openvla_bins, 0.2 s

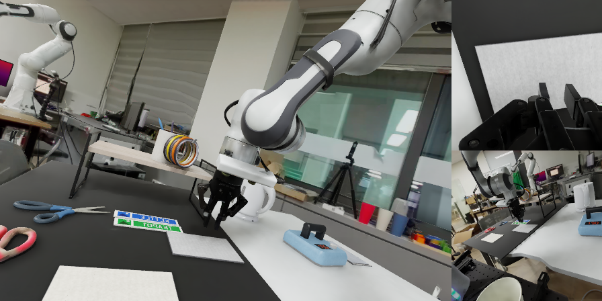R -35 183 562, -34 94 4, -92 -32 -23, 25. Camera 264, 30 -95 0

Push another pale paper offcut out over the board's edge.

112 125 123 130 123 126 72
